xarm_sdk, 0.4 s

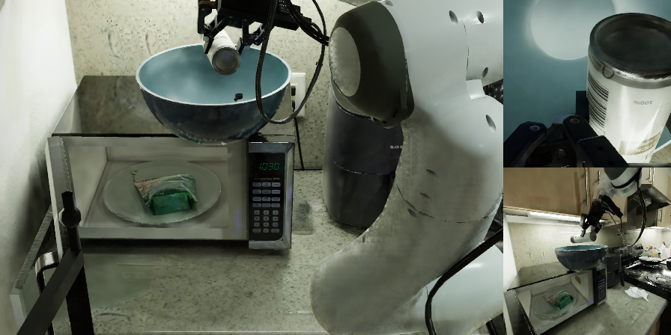R 531 224 460, 32 30 -90, -14 95 27, 52. Camera -675 237 928, 86 -5 -51, -5 -100 0
arm.set_servo_cartesian([531.1, 223.6, 460.1, 163.0, 20.4, -177.9])
arm.set_gripper_position(508)

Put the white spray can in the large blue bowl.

arm.set_servo_cartesian([533.5, 231.5, 413.5, 163.4, 20.1, -178.2])
arm.set_gripper_position(114)
